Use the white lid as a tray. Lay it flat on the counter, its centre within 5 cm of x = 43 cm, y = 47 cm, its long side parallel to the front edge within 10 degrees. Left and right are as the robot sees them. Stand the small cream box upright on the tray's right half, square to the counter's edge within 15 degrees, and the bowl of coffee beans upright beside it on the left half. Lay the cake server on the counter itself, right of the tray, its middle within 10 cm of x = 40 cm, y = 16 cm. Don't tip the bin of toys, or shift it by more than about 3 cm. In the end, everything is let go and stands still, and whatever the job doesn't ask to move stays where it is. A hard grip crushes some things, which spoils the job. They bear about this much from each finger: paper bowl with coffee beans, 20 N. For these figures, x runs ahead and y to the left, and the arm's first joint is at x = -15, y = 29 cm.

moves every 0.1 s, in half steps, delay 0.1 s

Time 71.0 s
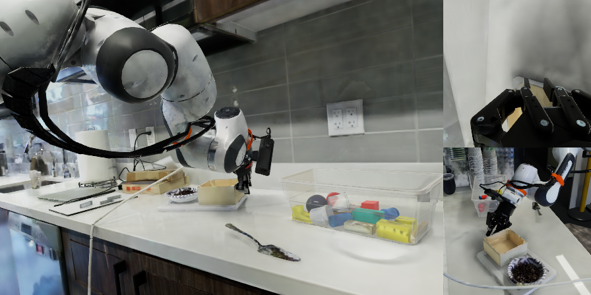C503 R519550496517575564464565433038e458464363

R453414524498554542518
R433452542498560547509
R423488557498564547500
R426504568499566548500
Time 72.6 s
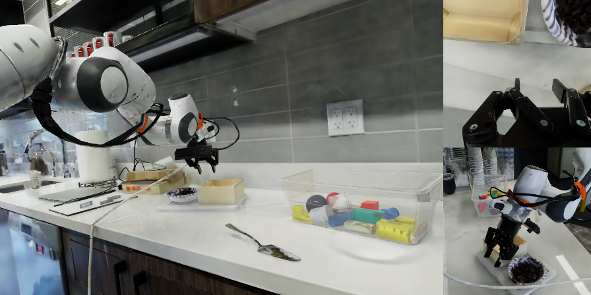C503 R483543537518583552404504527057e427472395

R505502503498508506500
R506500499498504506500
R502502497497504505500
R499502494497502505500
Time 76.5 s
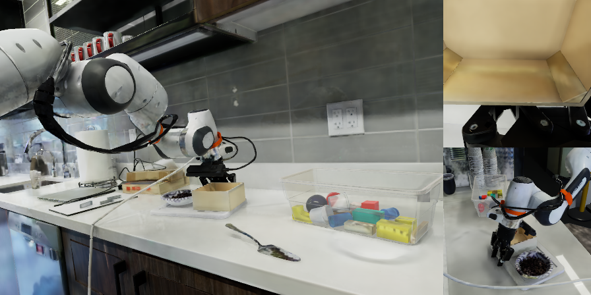C503 R496566513515594529411500545057e432473393

R462494410482522512500
R461494411483524511500e470414480
R458494412484524509500e468416479
R455494412484524509500
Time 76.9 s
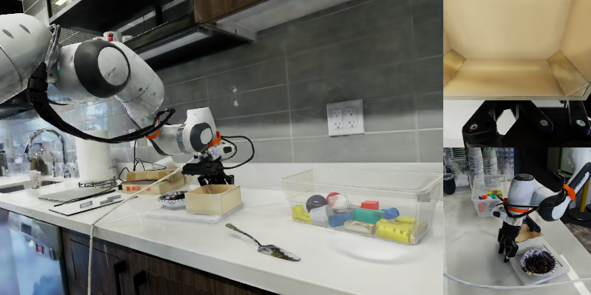C503 R494567504513597521415500553057e430466391

R452494413487522508500
R448494415487518508500
R445494417489514509500
R440494421489510509500
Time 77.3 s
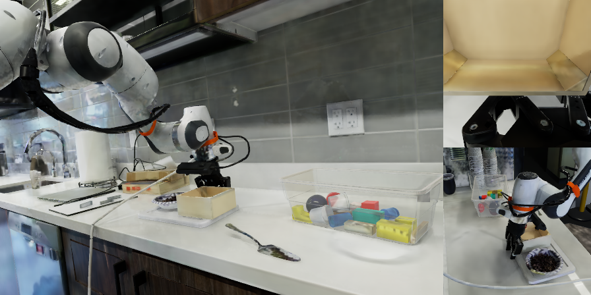C503 R490567496512598515420500560057e428459389

R437494422489508509500
R434494422487506508500
R433494424488506507500
R432494426490504508500
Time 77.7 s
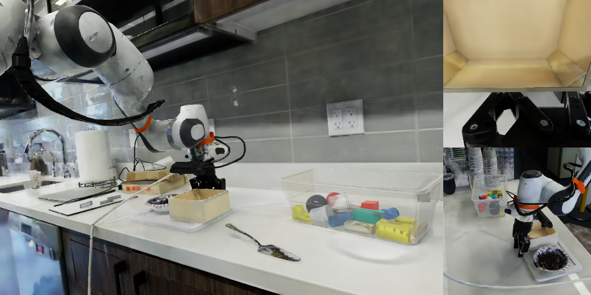C503 R485567489508599511421500561057e426453387

R432494426490504508500
R445494439491504506500
R456494454494504506500
R466494465496504502500
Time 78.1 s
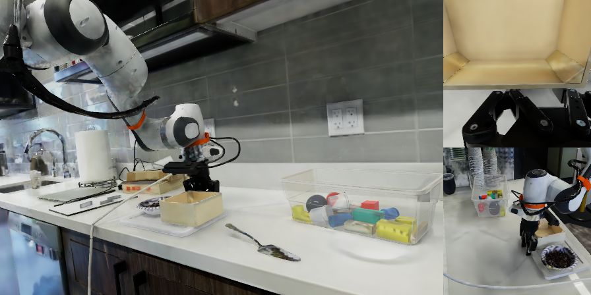C503 R479567482506600507421500561057e424448385

R472494474
R474494478
R476494479
R479494481
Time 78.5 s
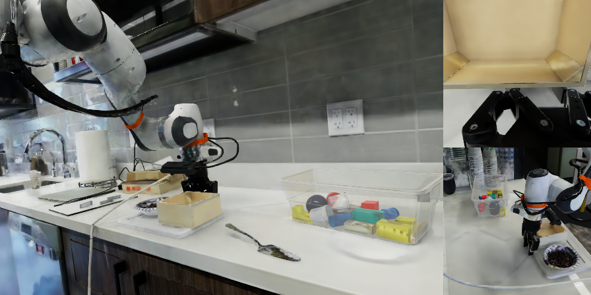C503 R478567481505600506421500562057e423447384

R484496487
R491500492
hold
R503504502
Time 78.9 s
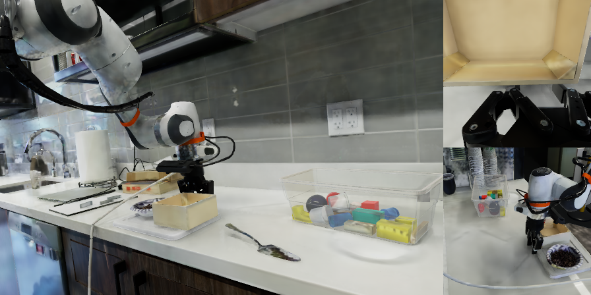C503 R475566478504600505422500563057e422444383

R507504504
R507504504
R506502506
R506502506
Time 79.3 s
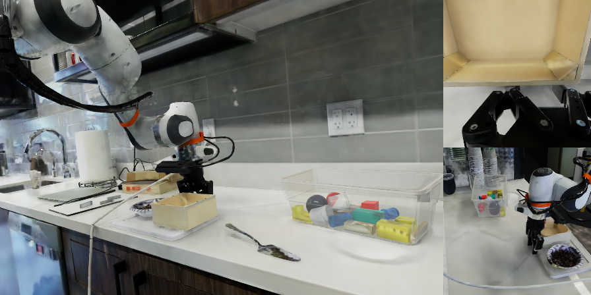C503 R475566478505600505422501563057e422444382

R506502506
R505502503
R505502503
R504502505
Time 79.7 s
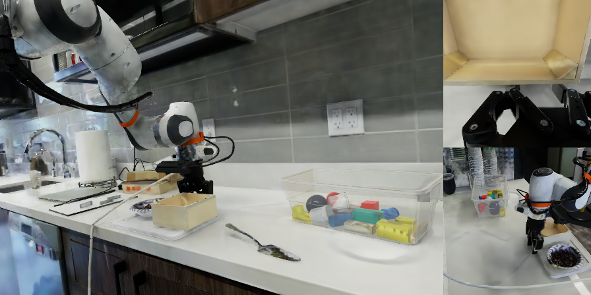C503 R475566478505600505422501563057e422444382

R502502504
R502502504
R502502504
R502502504
R502502504
R502502504
R502502504
